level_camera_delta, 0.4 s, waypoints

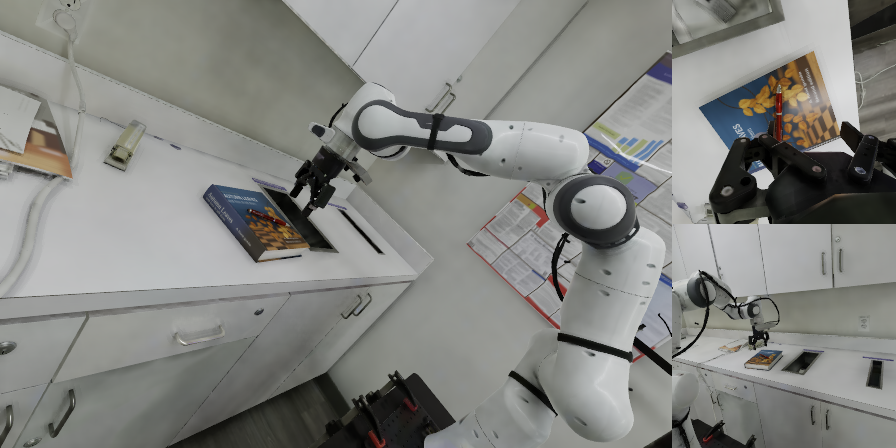R 78 270 797, 1 100 -2, 49 -3 -87, 88. Camera 401, 22 29 93, 80 -60 0

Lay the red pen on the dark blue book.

R498500501500500500499
